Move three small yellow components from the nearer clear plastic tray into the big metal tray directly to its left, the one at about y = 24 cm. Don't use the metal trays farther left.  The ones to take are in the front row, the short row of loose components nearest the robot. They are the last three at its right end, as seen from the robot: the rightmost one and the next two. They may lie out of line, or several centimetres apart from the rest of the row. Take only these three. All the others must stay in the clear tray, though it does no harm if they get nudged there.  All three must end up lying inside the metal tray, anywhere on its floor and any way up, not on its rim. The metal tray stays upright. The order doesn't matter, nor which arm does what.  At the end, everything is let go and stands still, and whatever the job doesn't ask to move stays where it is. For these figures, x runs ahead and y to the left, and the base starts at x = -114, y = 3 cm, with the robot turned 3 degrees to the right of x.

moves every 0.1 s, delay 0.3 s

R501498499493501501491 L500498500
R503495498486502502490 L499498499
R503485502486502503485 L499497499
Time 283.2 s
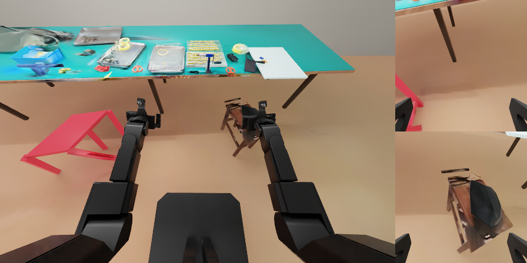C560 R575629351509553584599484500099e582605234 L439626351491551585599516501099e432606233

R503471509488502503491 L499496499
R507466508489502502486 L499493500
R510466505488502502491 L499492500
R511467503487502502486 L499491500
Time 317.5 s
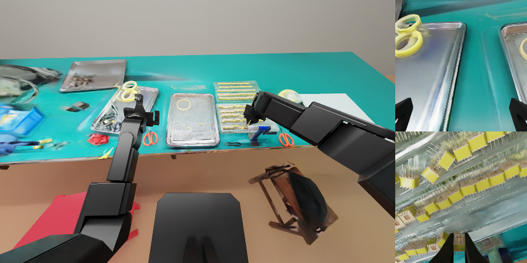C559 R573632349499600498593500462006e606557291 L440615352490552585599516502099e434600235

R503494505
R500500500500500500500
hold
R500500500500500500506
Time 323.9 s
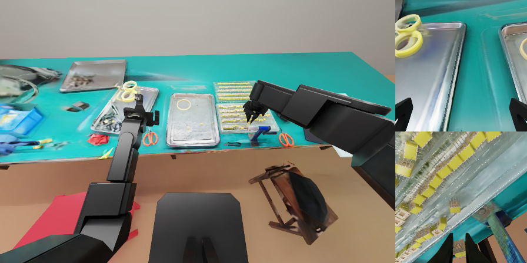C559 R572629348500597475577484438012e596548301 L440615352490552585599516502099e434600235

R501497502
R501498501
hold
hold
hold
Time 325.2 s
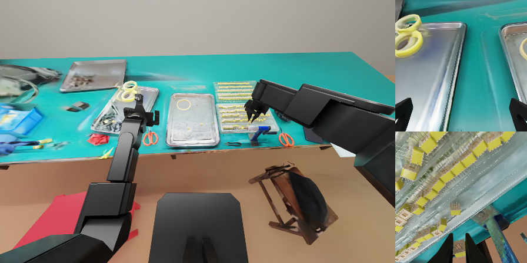C559 R575629349500597477580486441012e597548301 L440615352490552585599516502099e434600235

R503526489497502500500
R498523489497503500500
R493518491498501502500
R495515492
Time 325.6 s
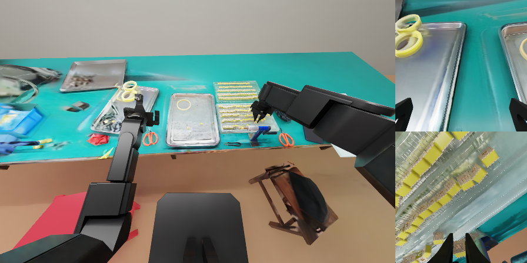C559 R584634351502597478578485439012e598549301 L440615352490552585599516502099e434600235

R498513491497502501500e495503501
R498512491497502501500e495502501
R499509494498500499514
R497507495499500500512
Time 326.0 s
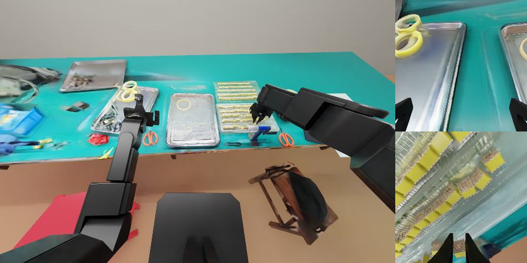C559 R583637351499598478577486438012e596550301 L440615352490552585599516502099e434600235

R496507494498501500507
R496504497
R498504498
R500503497
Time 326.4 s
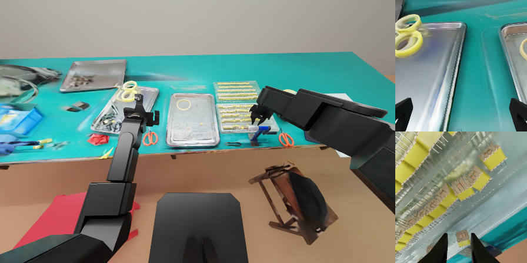C559 R583638350501597477577485438023e595550301 L440615352490552585599516502099e434600235

R502500498
R501497500
R502492501
R502486503
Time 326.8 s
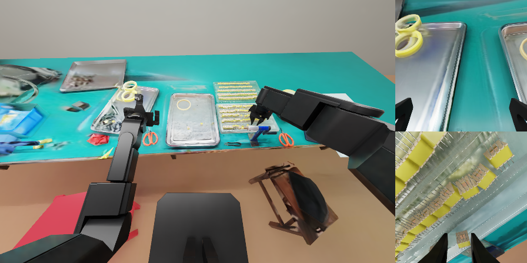C559 R582639350500597477577485438023e595550301 L440615352490552585599516502099e434600235

R496482502
R492477503
R484477505503498501500
R480481506503497501500
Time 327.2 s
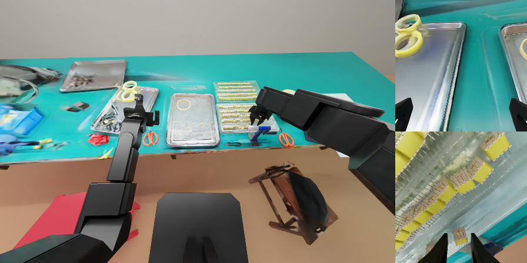C559 R582638347501596474576482437023e595550301 L440615352490552585599516502099e434600235

R483487504502497501500
R487492504
R488495505
R489496504
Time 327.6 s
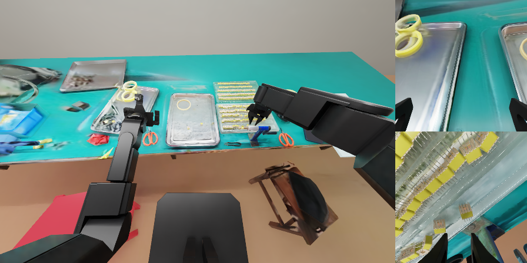C559 R577633347501597474577483438023e597549301 L440615352490552585599516502099e434600235

R489499504
R492502503
R495504503e495498503
R496501503e496496504
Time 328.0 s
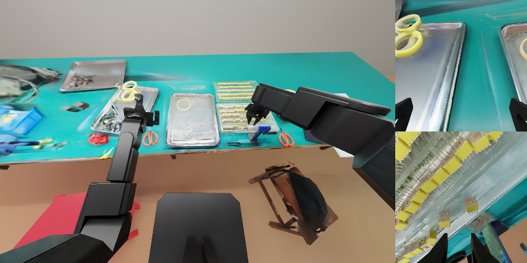C559 R575633347501597475577483438023e596549301 L440615352490552585599516502099e434600235

R501502503
R501502504
R500501504
R498500502
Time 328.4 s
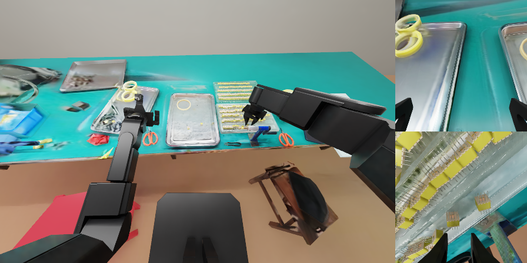C559 R573635346500597475578484439023e594549302 L440615352490552585599516502099e434600235

R499498502
R499498502
R499497503
R499497503
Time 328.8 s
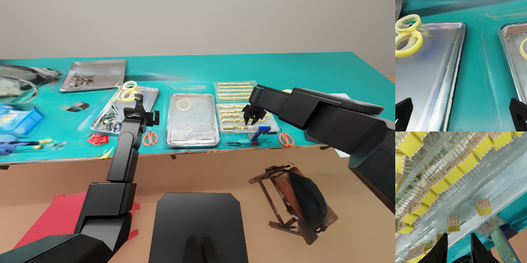C559 R573636347501597475577484439023e594549302 L440615352490552585599516502099e434600235

R499498502
R499499501
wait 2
R500500502
R501500503
R501500504
R502500504
R501500504
R501501503
R501504502
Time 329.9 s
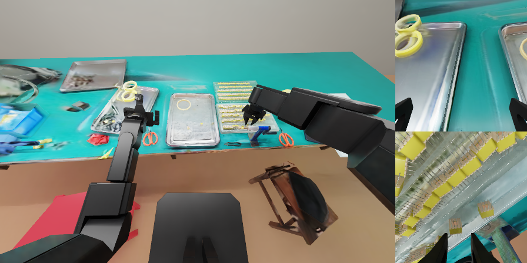C559 R573637348500597475577484439023e593550302 L440615352490552585599516502099e434600235

R501506502
R501507500
R501507498
R501506498
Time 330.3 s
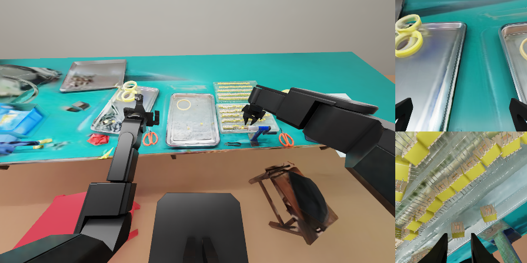C559 R573638349500597476578484439023e591550303 L440615352490552585599516502099e434600235

R501506499
R501505498500501500495
R501504497499501500495
R500504496499500501492
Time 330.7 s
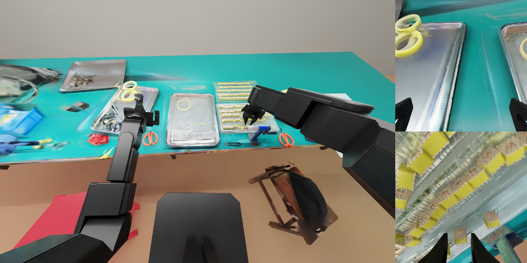C559 R573638350501597476577485439023e590550303 L440615352490552585599516502099e434600235

R501504496499500500492
R500503496499500500493
R500503496499500500495
R500504496500500500495
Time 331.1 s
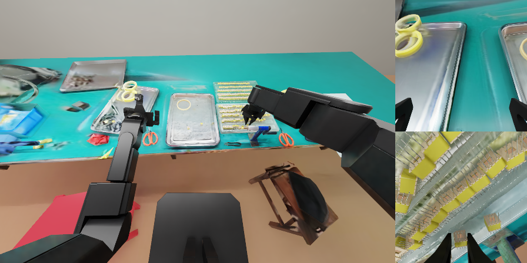C559 R573639350501597477577485438012e590550303 L440615352490552585599516502099e434600235

R500503497500500500495
R501501498499500501506
R503500500
R503495502
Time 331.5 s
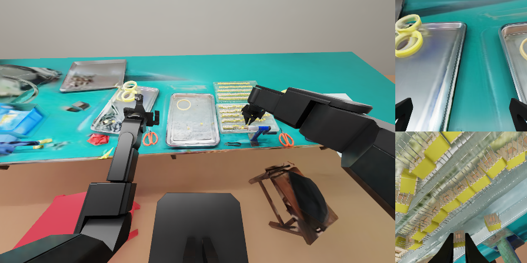C559 R573639350501597477577485438011e590550303 L440615352490552585599516502099e434600235

R504491504
R504484505
R503478505
R501471504
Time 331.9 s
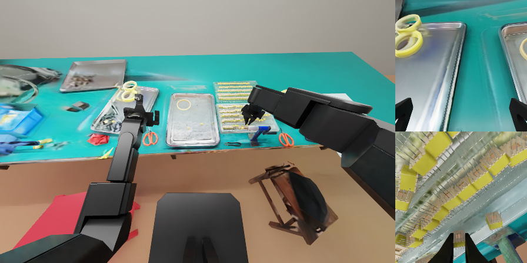C559 R573639350499597475577485438011e591550303 L440615352490552585599516502099e434600235

R500463505503498499500
R498470508504498500500
R499482509504497500500
R500491507
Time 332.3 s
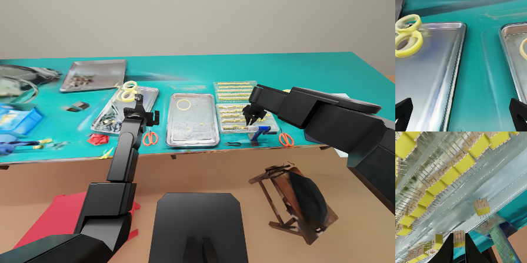C559 R573633347500596473576482437011e593549303 L440615352490552585599516502099e434600235

R502492507
R503492506
R503492506
R502492507
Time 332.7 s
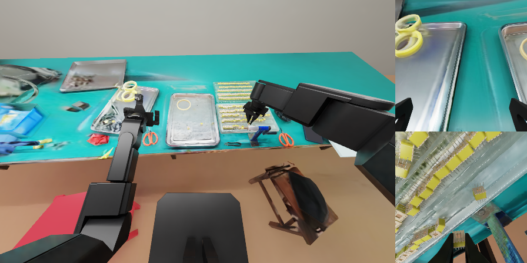C559 R572630347499597474577484438011e596546303 L440615352490552585599516502099e434600235

R501494506
R501497503
hold
hold
hold
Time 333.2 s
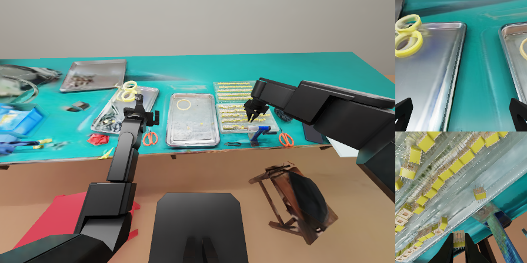C559 R573628349500597476577485438011e596545303 L440615352490552585599516502099e434600235

R490499501502496500500
R479497502504491501500
R465496503504489502500
R459496503503490502500
R458496505503491501500
R455496506504491501500
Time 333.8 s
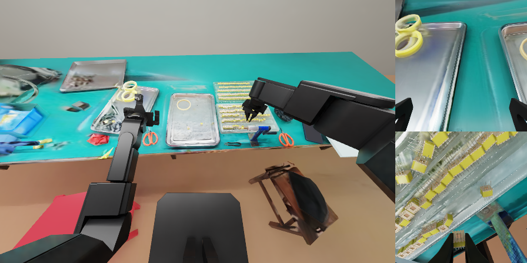C559 R569627349501598479581487443011e595545304 L440615352490552585599516502099e434600235

R457496507504492501500
R457497505503492502500
R468497504502494501500
R469498505503494501500
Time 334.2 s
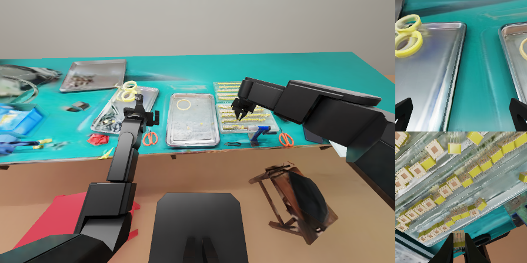C559 R554627351502599483587490452011e588546306 L440615352490552585599516502099e434600235

R467499507504494500500
R458499506503492501500
R466499504502494501500
R472499505502496500500
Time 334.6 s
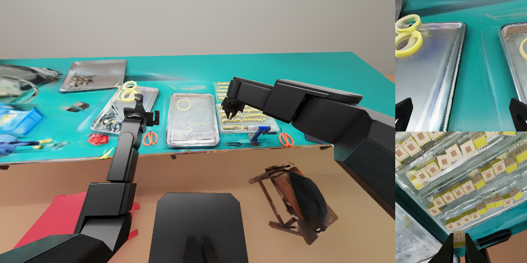C559 R542626352502599487591493459011e581547308 L440615352490552585599516502099e434600235

R470499507503495500500
R466499509504494500500
R469498505503495501500
R470501505502495500500e474505500
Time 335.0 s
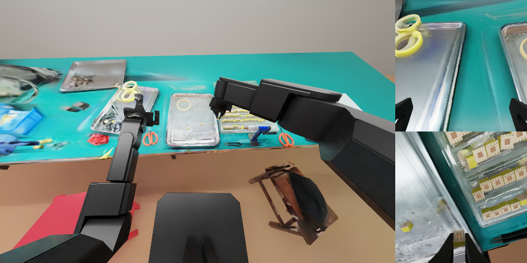C559 R530627353501599490594495466011e572548309 L440615352490552585599516502099e434600235

R470504507503495500500
R464509503501496501500
R469507498500496502500
R480517497501495501500
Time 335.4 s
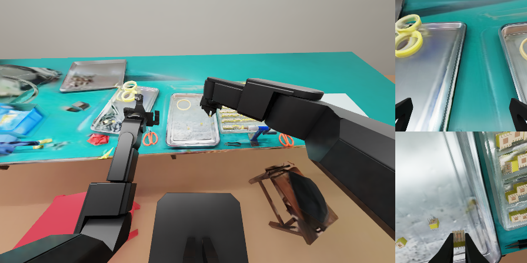C559 R518625357503600496597496475011e562548310 L440615352490552585599516502099e434600235

R488528499503492501500
R497534495501496499500
R499533488
R497524490
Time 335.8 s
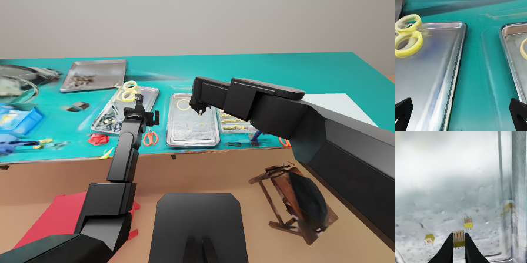C559 R507628360499600502599501486011e554549310 L440615352490552585599516502099e434600235

R499519493
R500516494
R499516491
R497514491
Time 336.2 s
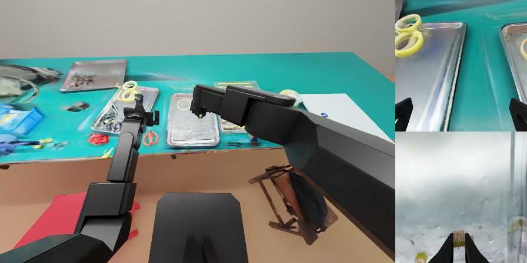C559 R507635359500600502599500487011e551552308 L440615352490552585599516502099e434600235

R497512491
R497511491498500500514
R497510491498499500513
R498510491498500500508
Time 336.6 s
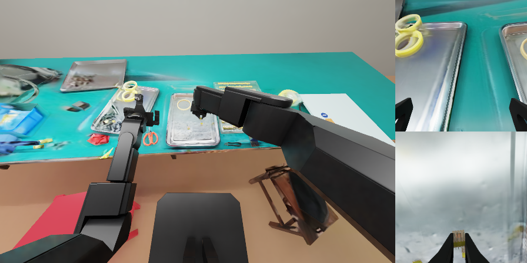C559 R508637359500600502599500487011e550552308 L440615352490552585599516502099e434600235

R498510492
R498510491
R498508493
R498497497
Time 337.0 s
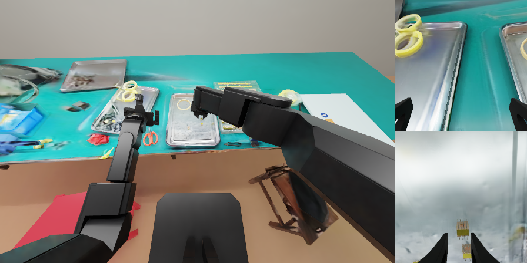C559 R508637359500600501599500487023e549553308 L440615352490552585599516502099e434600235

R499487500
R500475502
R500467504
R517466507502500501500
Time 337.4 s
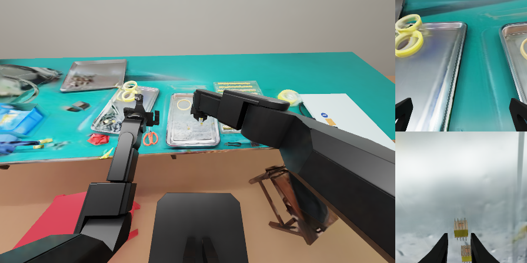C559 R507639356501600499599499486023e550553307 L440615352490552585599516502099e434600235

R528466509502501500500
R531473506501501500500
R532483503501502500500e536496499
R532488501501502501500e535499496
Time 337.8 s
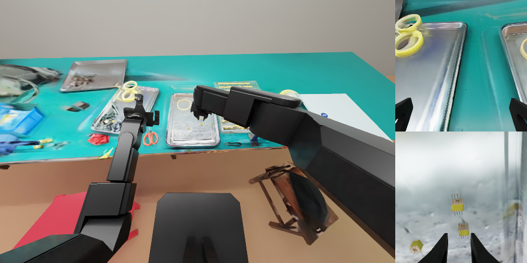C559 R512631354500600497599499484023e558552308 L440615352490552585599516502099e434600235

R533493499499503502500
R537496496498504501500
R537497495498505501500
R534497494498504501500
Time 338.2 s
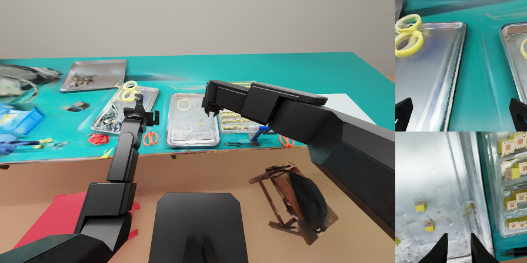C559 R525626355502600497598498481023e572550308 L440615352490552585599516502099e434600235

R535499493497504501500
R535500492497504501500
R536500493498504501500
R536500493498504501500
